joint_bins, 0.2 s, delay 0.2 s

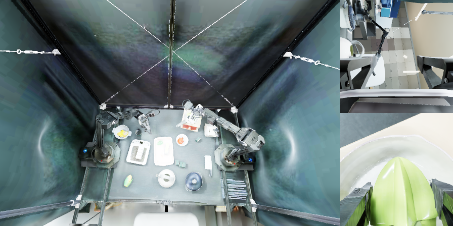R joints -46 -4 23 1 41 -12, 295 -168 152, 34 34 -88, 82 -56 10, 42. L joints 56 25 25 -87 109 47, 135 129 208, -75 -63 23, 19 12 97, 64. Camera -218 7 1238, 44 -1 -90, 2 -100 2

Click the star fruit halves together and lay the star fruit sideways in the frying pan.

128 128 128 128 128 128 138 128 128 128 128 128 128 251
